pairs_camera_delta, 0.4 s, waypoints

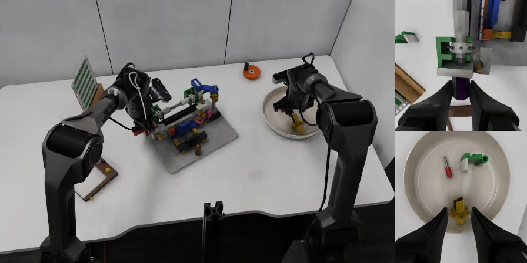R 302 -67 1212, 15 36 92, 95 -30 -4, 35. L -164 -26 1141, -6 44 90, 54 77 -34, 24. Camera 1039, 0 -57 -82

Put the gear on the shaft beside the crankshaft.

R: position x=+16 y=+6 z=+3 rotation rx=-7.6 ry=-12.2 rz=+0.4 grip=+1 | L: position x=+0 y=+0 z=+0 rotation rx=+0.0 ry=+0.0 rz=-0.1 grip=-24
